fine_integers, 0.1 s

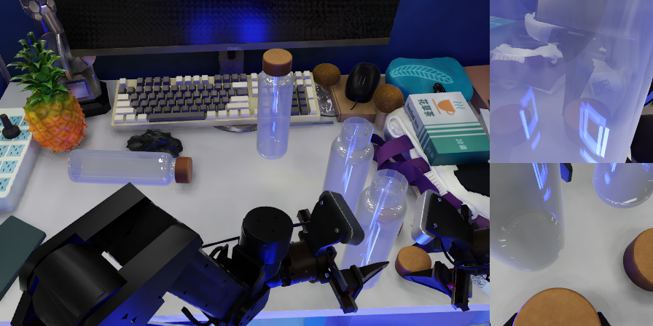R 294 -242 37, 31 60 -73, 88 -48 -1, 48. L 307 -164 71, 18 -97 -14, -98 -18 1, 62. Camera -25 56 625, 69 -8 -72, -11 -99 0
29409,-24156,3742,-22506,-13315,-8694,4831,30717,-16395,7134,14562,-12001,12582,6245

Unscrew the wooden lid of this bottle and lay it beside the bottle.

29405,-23702,3106,-22192,-13227,-8920,578,30710,-16396,7130,14552,-12021,12595,2191
